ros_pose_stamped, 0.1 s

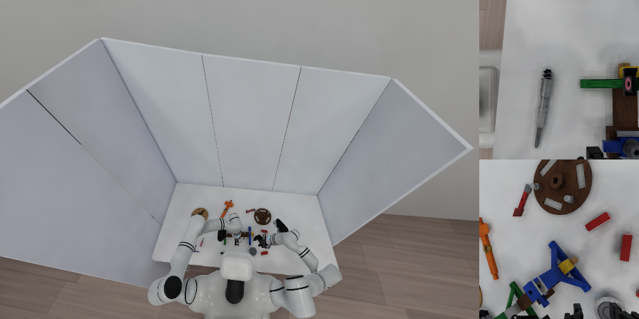R 278 -127 108, 17 45 -87, -59 -66 -46, 40. L 294 5 63, -2 0 -100, 100 1 -2, 0. Camera -51 -41 1334, 63 2 -77, 2 -100 -2
right_pose: {position: {x: 0.2785, y: -0.1266, z: 0.1076}, orientation: {x: -0.912, y: 0.324, z: -0.004, w: 0.250}}
right_gripper: {position: 0.0404}
left_pose: {position: {x: 0.2940, y: 0.0053, z: 0.0625}, orientation: {x: -0.703, y: -0.711, z: 0.007, w: 0.009}}
left_gripper: {position: 0.0000}

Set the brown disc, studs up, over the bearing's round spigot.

right_pose: {position: {x: 0.3054, y: -0.1382, z: 0.1108}, orientation: {x: -0.930, y: 0.292, z: -0.041, w: 0.217}}
right_gripper: {position: 0.0412}
left_pose: {position: {x: 0.2940, y: 0.0053, z: 0.0625}, orientation: {x: -0.703, y: -0.711, z: 0.008, w: 0.010}}
